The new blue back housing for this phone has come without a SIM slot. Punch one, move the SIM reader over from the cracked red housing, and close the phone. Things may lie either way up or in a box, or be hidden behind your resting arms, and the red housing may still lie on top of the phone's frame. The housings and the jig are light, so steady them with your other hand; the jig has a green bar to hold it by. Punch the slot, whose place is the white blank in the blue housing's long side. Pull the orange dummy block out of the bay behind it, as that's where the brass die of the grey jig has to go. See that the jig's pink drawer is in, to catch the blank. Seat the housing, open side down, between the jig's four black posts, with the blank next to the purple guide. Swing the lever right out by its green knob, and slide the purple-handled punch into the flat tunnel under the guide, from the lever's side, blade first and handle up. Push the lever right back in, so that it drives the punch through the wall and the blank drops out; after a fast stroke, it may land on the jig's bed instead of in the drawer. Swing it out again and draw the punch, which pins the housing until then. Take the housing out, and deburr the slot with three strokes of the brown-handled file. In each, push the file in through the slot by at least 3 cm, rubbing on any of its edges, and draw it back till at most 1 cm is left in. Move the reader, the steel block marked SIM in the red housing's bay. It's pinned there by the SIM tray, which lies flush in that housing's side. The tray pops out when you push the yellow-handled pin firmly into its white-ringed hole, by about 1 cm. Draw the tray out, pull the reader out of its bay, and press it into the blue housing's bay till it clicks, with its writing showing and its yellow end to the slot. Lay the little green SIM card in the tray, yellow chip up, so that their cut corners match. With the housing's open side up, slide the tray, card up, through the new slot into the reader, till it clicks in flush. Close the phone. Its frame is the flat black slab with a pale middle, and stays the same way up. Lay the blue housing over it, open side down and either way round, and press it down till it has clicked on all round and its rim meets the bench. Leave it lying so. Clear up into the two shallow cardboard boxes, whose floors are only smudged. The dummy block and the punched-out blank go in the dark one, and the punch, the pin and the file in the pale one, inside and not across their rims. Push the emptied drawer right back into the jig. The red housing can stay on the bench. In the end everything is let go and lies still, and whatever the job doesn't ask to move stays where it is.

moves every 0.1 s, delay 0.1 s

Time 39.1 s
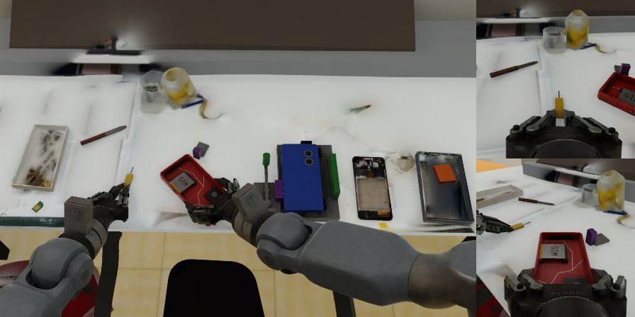C558 R471741384443553563575501566084e577654294 L431742387516553583598500481013e386679243

R501502499500499500460 L501502499500500500488
R501502499 L501502499
R501501499 L501502499
R501501499 L501502499
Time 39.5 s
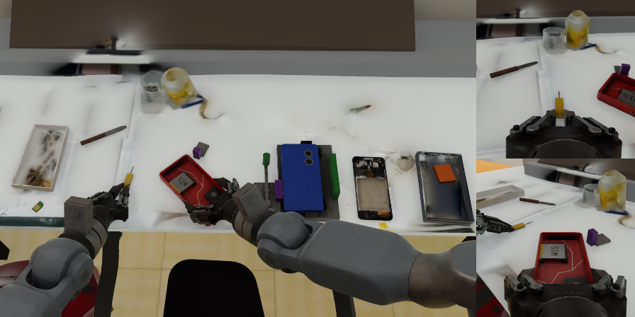C558 R470741384443553563574501567084e577654294 L432742388516553583598500481013e386678243

R501501499 L501502499
R501502499 L501502500
R501502499
R501501500
hold
R501501499
R501501499
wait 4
L500489499
L500478499
L507473494503508499490
L515475490507516497490
L523486478505525500490
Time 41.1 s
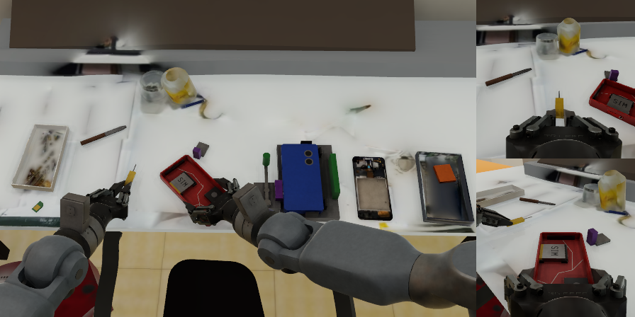C558 R471741384443553563574501567084e577654294 L434736385524552582596499473013e383675242

L531492471503531503490
L526503476500529503490
L519514482498525502490
L511517489497517501490
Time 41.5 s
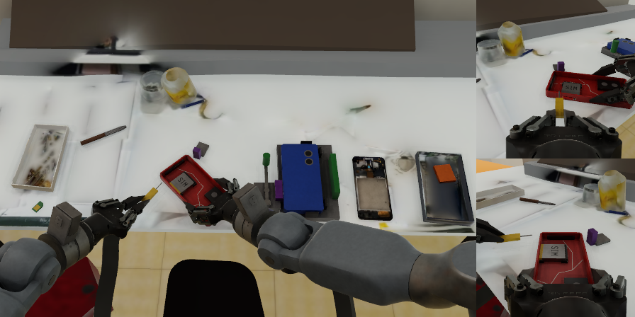C558 R471741384443553563574501567084e577654294 L446736374554551567577501436013e377668242

L506513495498511500490
L504504499500506499490
L499499502
L499497503
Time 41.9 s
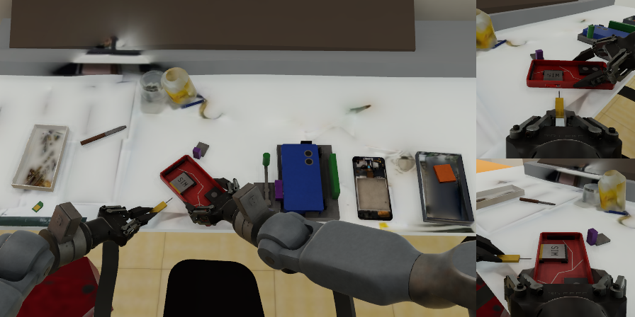C558 R471741384443553563574501567084e577654294 L449742370563553557567499426013e378668247

L500497502
L500497502
L500497501
L500497501
L501497501
L501497501
L500497501
L500497501
L500497501
L500497501
L503495503
L505494504500500501490
L505494504
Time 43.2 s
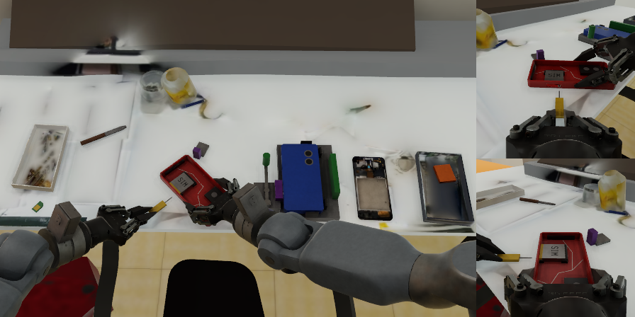C558 R471741384443553563574501567084e577654294 L449742371563554557567499426013e378668247

L504495503
L502497501
L501497501
L501497502
L501497502
L501497501
L501497501
L501497502
L501498502
L501498501
L501498501
L501497502
L502496503
L503496504
L504496504
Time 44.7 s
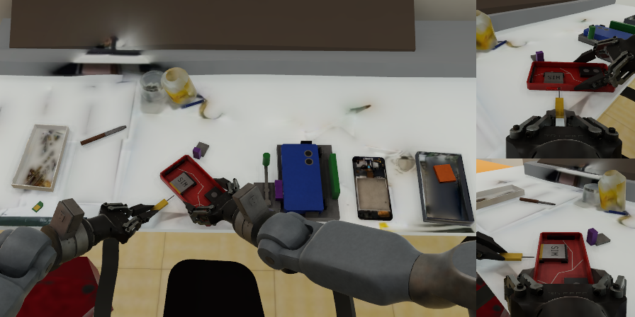C558 R471741384443553563574501567084e577654294 L450741372562554556567499426013e378668248

L504497504
L504497505
L504497506
L503497505
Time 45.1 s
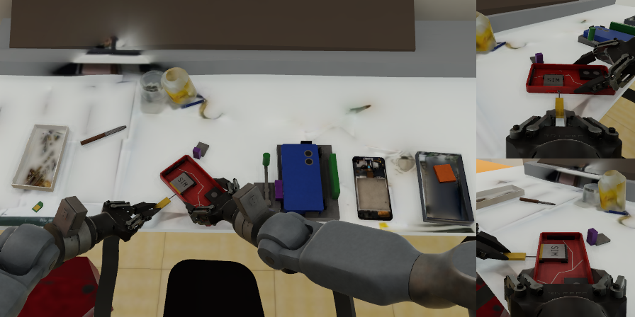C558 R471741384443553563574501567084e577654294 L451740373562554556567499426013e379668249

L502498503
L501497502
L502497502
L502497502
L502497502
L501497502
L501497502
L501497502
L502497502
L502497501
L501497501
L501497501
L503497503
L505497505
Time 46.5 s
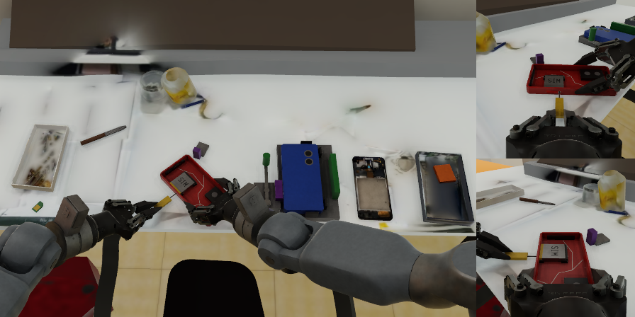C558 R471741384443553563574501567084e577654294 L452741373562554556567500426013e380669249

L507497507
L507497507
L504497504
R498500499 L503496503
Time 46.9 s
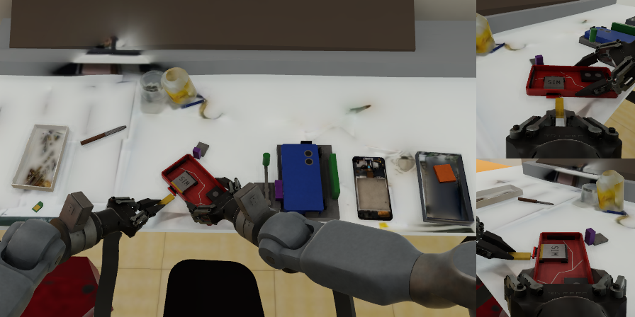C558 R471742384443553563575500567084e578654294 L453741375562554556567500426013e381669251

R497500498 L499498500
R498500498 L496499499
R498500498 L493499495
R498500498 L489499492
L493500494
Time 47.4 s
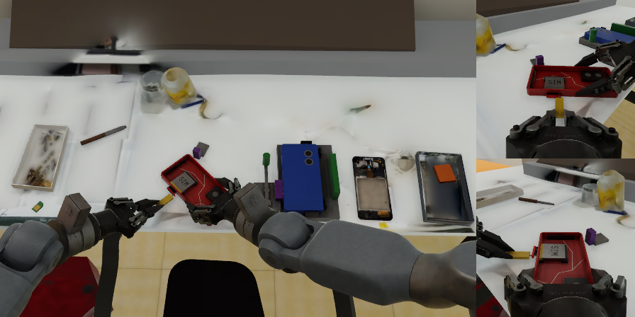C558 R471742384443553563574501567084e578654294 L452740374563554557567500426013e380669250

L497499498
hold
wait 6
L496500497
L493500493
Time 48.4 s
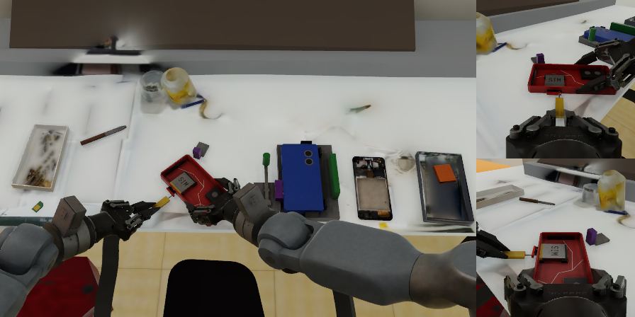C558 R471742384443553563574501567084e578654294 L451740373563554557567500426013e379668248

L491498491
L491496491
L496497495
L500499498
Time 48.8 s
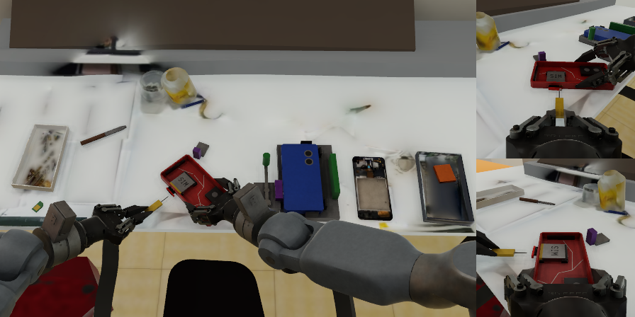C558 R471742384443553563574501567084e578654294 L447739370562554557567500426013e376666246

L502500499
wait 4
L490493503500497500490
L479486507500495500490
L458487522501489500490
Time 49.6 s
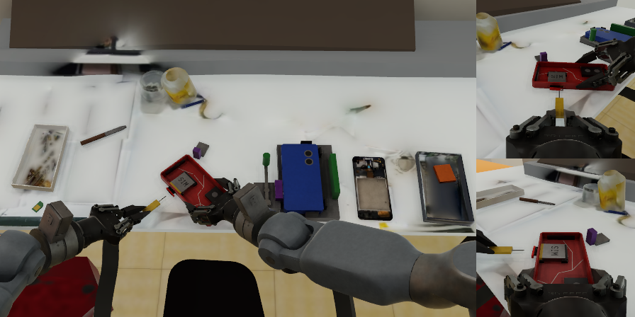C558 R471742384443553563574501567084e578654294 L444738370561554558569499428013e376665245

L447492534501485500490
L439497539500483501490
L439496541500482500490
L439496541500482500490
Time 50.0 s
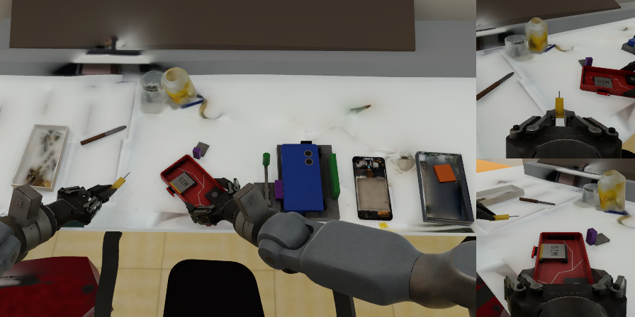C558 R471742384443553563574501567084e578654294 L424734383548553570582500443013e375664246

L438498540500482500490
L438497540500482500490e515509520
L438498539500483501490e517508523
L447498534500485500490
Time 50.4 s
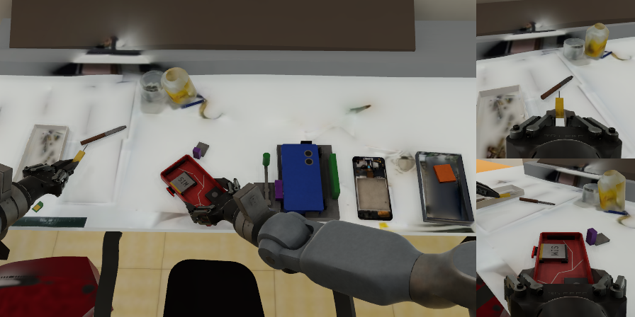C558 R471742384443553563574501567084e578654294 L401733400530553579593500464013e380667253

L453498528500486500490
L468508518500491500490
L480516512500495500490
L490521504499497500490
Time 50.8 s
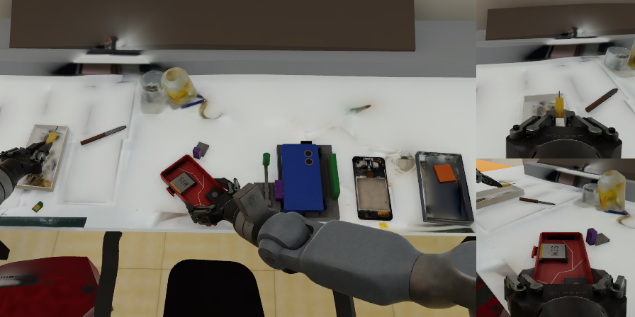C558 R471742384443553563574501567084e578654294 L385733410518552583598500479013e385668261

L496518501
L499514500
L501511500
L500505501
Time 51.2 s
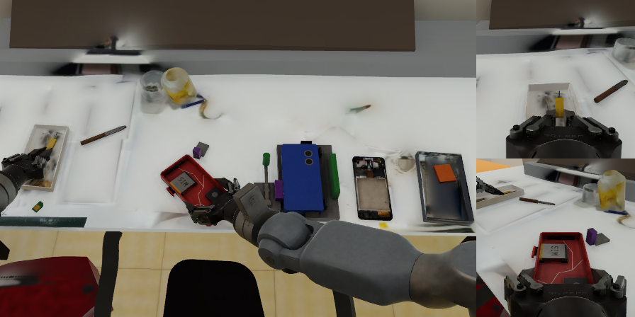C558 R471742384443553563574501567084e578654294 L384740411516553583598500481013e389669264

L500502501
L501500501500500500514
L502500501500500500512
L502500501500500500510
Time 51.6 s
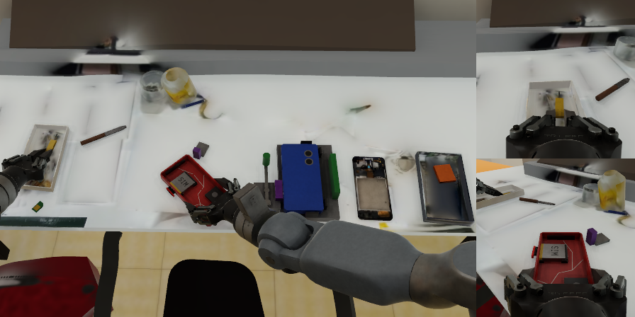C558 R471742384443553563574501567084e578654294 L383741411516553583598500481018e389669264

hold
hold
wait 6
L503486496501502501500
L506472493501503501500
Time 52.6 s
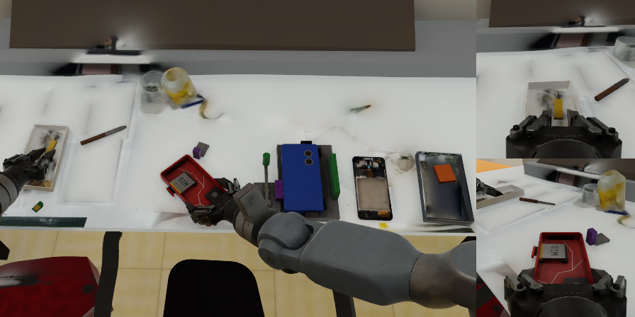C558 R471742384443553563574501567084e578654294 L384740411516553583598500481024e388669263

L528476484507510503500
L554489478512518505500
L570506469507522506512
L568502470503522506512
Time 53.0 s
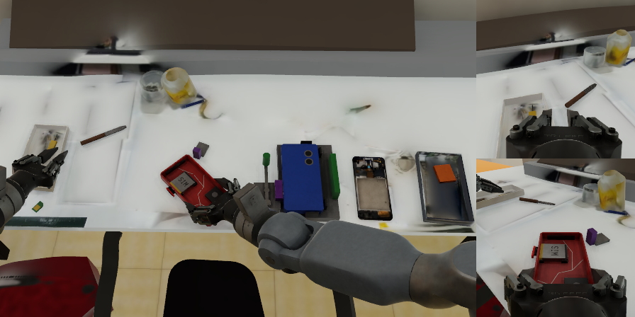C558 R471742384443553563574501567084e578654294 L398734404528546585593508465025e383669255

L566498472498522506509
L567500471493521506500
L566498472490519506500e498495503
L567496473488517506500e501497508
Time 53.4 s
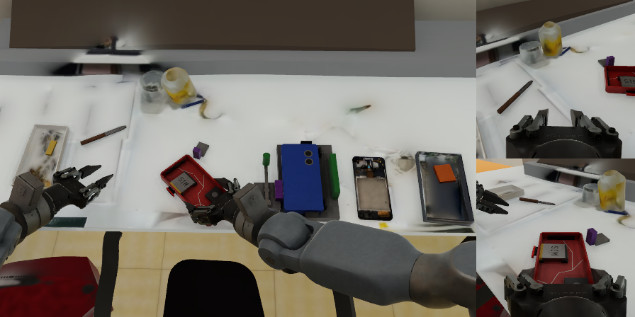C558 R471742384443553563574501567084e578654294 L424735391547554570578513438035e380667252

L563495476487512506500
L560495477486510506500
L546496482489508504500
L533496489493505502500
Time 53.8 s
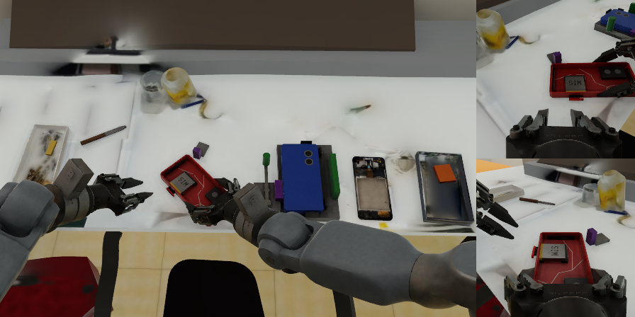C558 R471742384443553563574501567084e578654294 L447735380551570550566505425035e381666257

L513499494497502501500
L506499498
hold
hold
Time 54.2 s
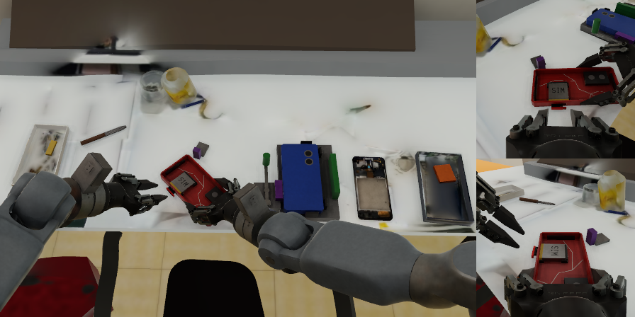C558 R471742384443553563574501567084e578654294 L453734378552573545563503423035e383666260

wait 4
L503505503499498499500
L506511507498497499500
L509512507498496498500
L507510507499496498500
L504508504
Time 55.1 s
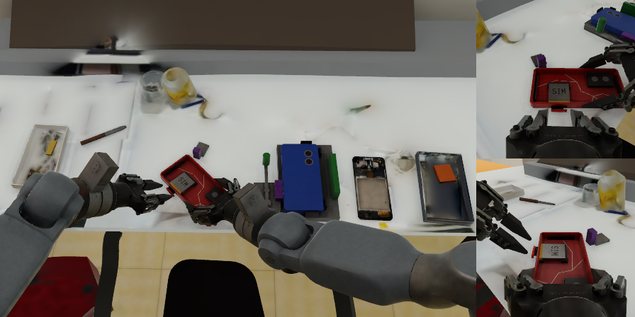C558 R471742384443553563574501567084e578654294 L456738381551573546566501425035e386668262

L504507503e501497506
L503506503e500494507
L501505504
L499503503
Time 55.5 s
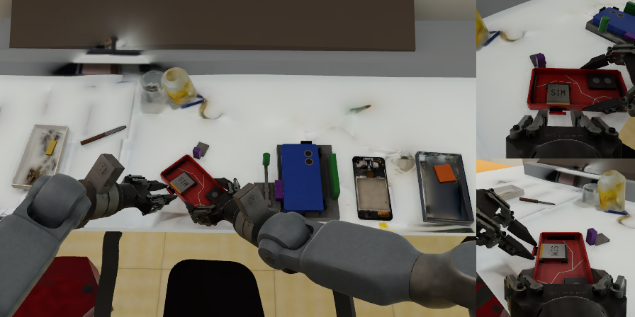C558 R471742384443553563574501567084e578654294 L457740382551572546567500426035e387668264

hold
L501500500500500500465
L501500500500500500465
L501500501500500500474
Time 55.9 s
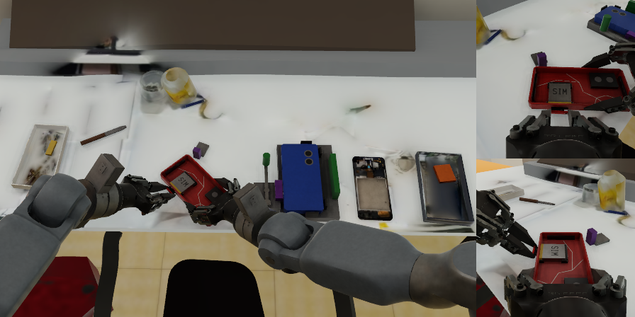C558 R471742384443553563574501567084e578654294 L457741382551572546567500426027e387667264

L501499501500500500474
L500499500500500500474
L500500500
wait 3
L496500496
L492500492
L489500489
L489500489
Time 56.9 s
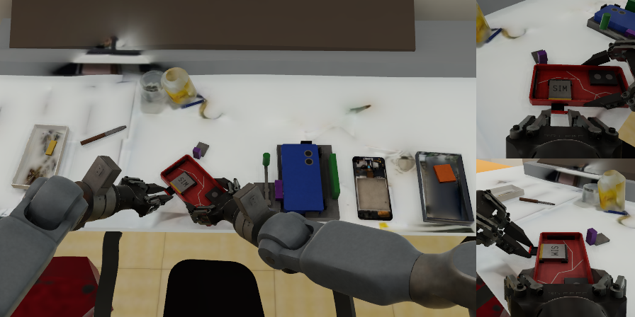C558 R471742384443553563574501567084e578654294 L455741380551573546567500426027e386667262

L490500489
L490500489
L495500493e491493495
L499500497e495494499
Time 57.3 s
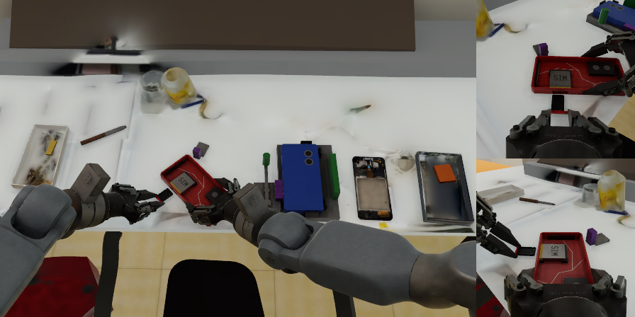C558 R471742384443553563574501567084e578654294 L451741377551572546567500426027e382666259

hold
hold
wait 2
L492485497501500499490
L485472493
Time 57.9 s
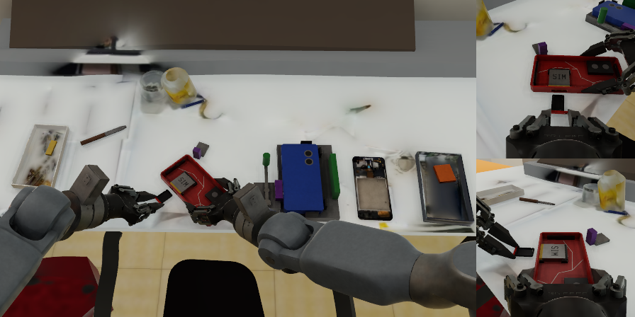C558 R471742384443553563574501567084e578654294 L451740376552572546567499426027e380664258

L461473493500497500490
L447481493500496500490
L432492494500495500490
L430497494500495500490
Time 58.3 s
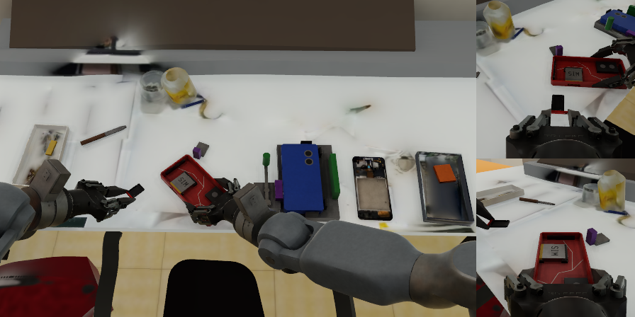C558 R471742384443553563574501567084e578654294 L434730374550571549570500429027e373657252

L431506494499494500490
L434511495499494500490
L453520495499496500490
L468525497
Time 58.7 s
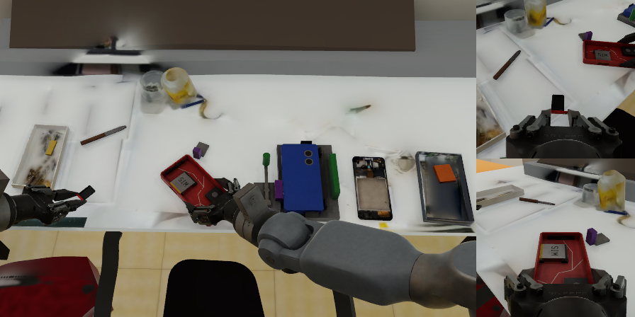C558 R471742384443553563574501567084e578654294 L409732373547571552574500433027e369652247

L488524497
L497521498
L500516499
L500513498
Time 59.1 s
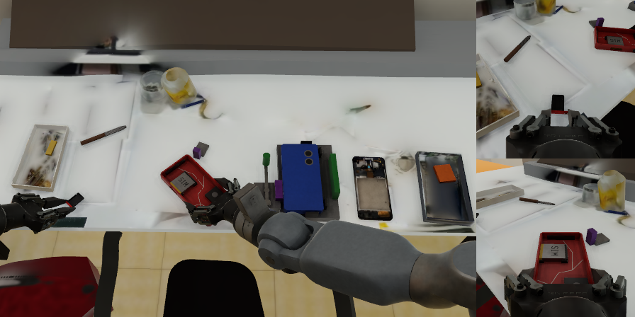C558 R471742384443553563574501567084e578654294 L403739373546571553575500434027e370654248

L500508498
L501505498
L501503499500500500514
L501503499500500500510
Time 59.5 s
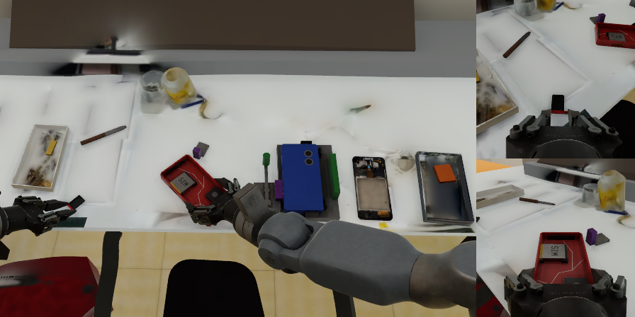C558 R471742384443553563574501567084e578654294 L403742373546571553575500434027e370655248

L501502499499500500508
L502502499
L502501500
L502501500
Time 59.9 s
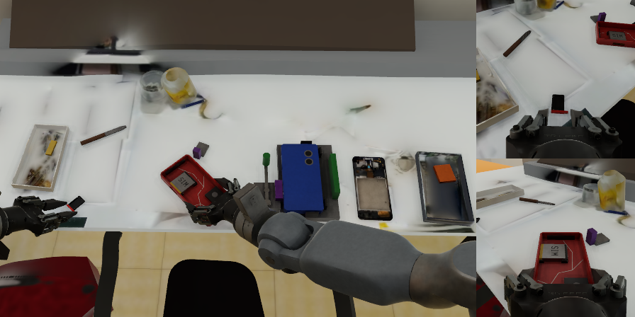C558 R471742384443553563574501567084e578654294 L403742372546572553576500434035e370655248

L502501499
L501502499
L501502499
L501502499
L502502499
L502502499
L501501499
hold
L501501499
L501501499
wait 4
L500488499
L499475498
L478473498497499504500
L461480497493499509500
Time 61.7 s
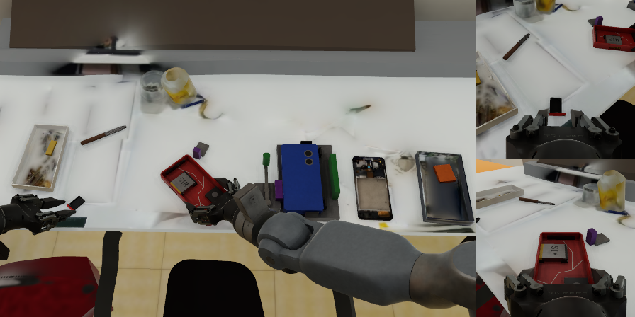C558 R471742384443553563574501567084e578654294 L402737371545573551575499434035e369653247

L453487498492499511492
L453492499492499511492
L463495499494499508494
L473495501496499505500
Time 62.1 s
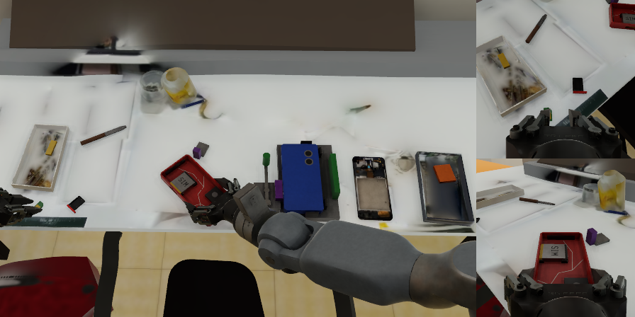C558 R471742384443553563574501567084e578654294 L386733370534584542575502434029e368647250

L487499500498499503500
L495499501
hold
L498499500
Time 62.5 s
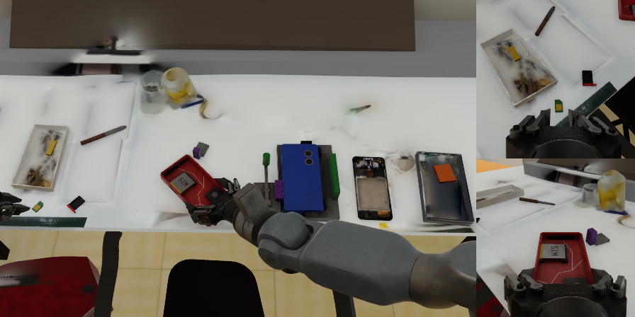C558 R471742384443553563574501567084e578654294 L381733370530586540576503435028e368646252

L497499500
L497499500
L498499501
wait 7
L504510504499497499500
L508519509498495498500
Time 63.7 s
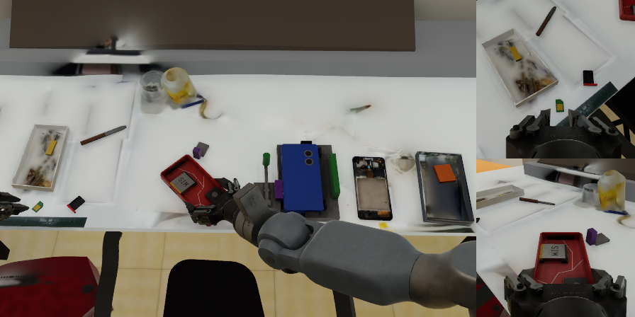C558 R471742384443553563574501567084e578654294 L381733370530586540577504436028e368646253

L511521509498495497500
L507518507499496498500
L503513505
L505511504
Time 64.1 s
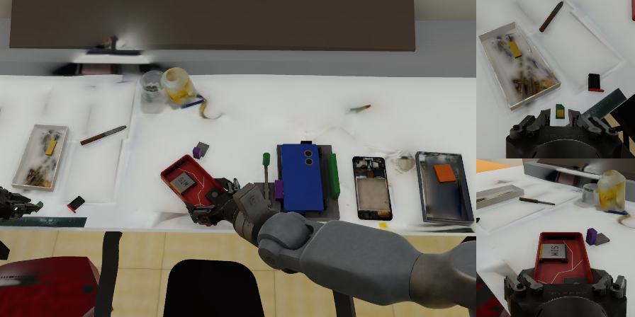C558 R471742384443553563574501567084e578654294 L384740374530586541580501440028e371650256

L502508502
L501507500
L500504500
L501503499
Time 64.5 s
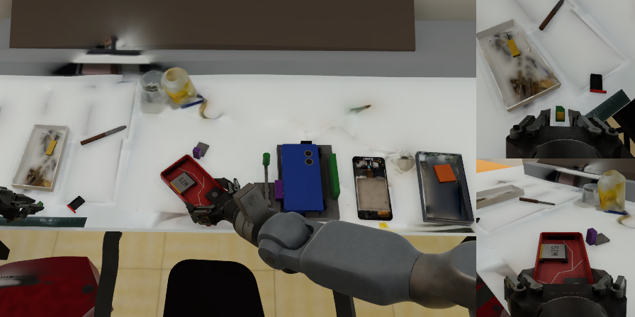C558 R471742384443553563574501567084e578654294 L384742375530586541581500441028e373651258

L501503499499500500483
L501503499499500500483
L501503498499500500487
L501502498
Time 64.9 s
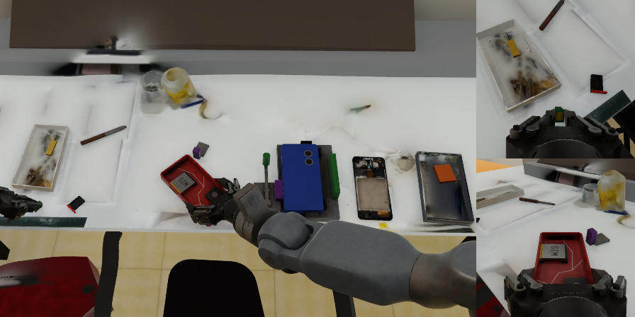C558 R471742384443553563574501567084e578654294 L384742375530586541581500441014e373651258

L501502498
L501502498
L501502498
L501502498500500500507
L501502498
L501502498
L500502499
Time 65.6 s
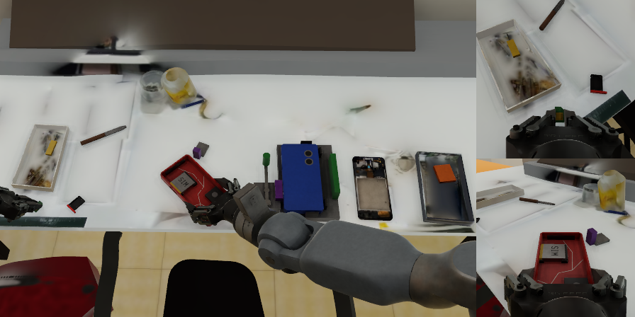C558 R471742384443553563574501567084e578654294 L385742375529586541581500441014e373651258

L500502499
L500502499
L500502499
L500502498
L500502499
L500502499
L500502499
L500502499
L500502499
L501489499
L503476499499501500500
L521477505501507500500
L538486511503512501500
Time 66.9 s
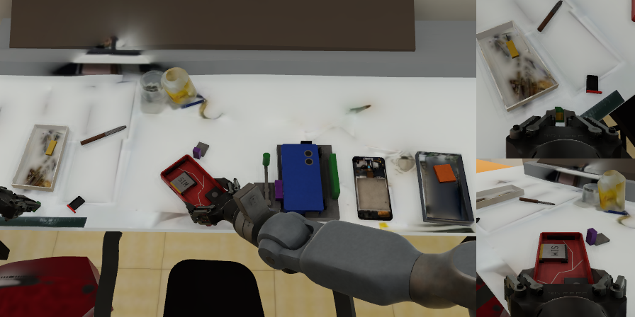C558 R471742384443553563574501567084e578654294 L385738374530587539580500440014e372650257

L541497508502512501500
L533497507502510500500
L515497505502505500500
L506497503
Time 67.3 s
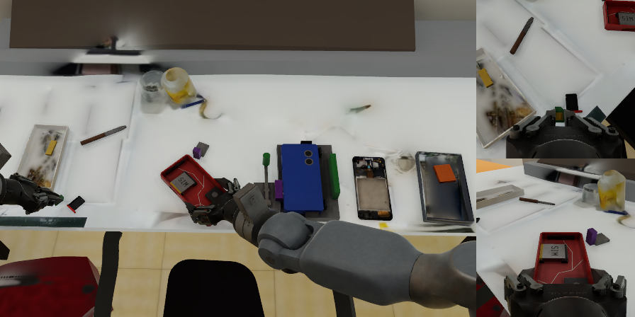C558 R471742384443553563574501567084e578654294 L398737376534587536571502429014e373650260

L500497502
L500497501
L500497502
L500497502
L500497502
L500497502
L500497502
L500497501
L500498501
hold
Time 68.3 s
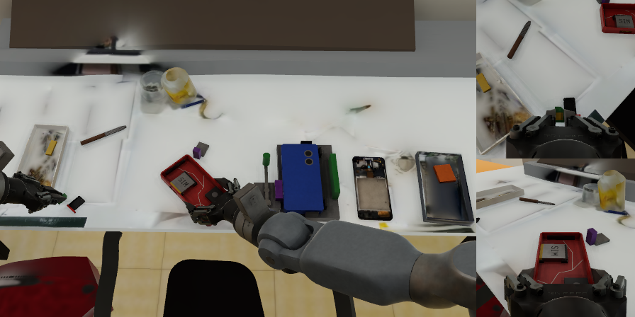C558 R471742384443553563574501567084e578654294 L399737377534586537570503429014e374650261

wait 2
L508502501499498499500
L516506501498495499500
L521508500498495499500
L520508499498497499500
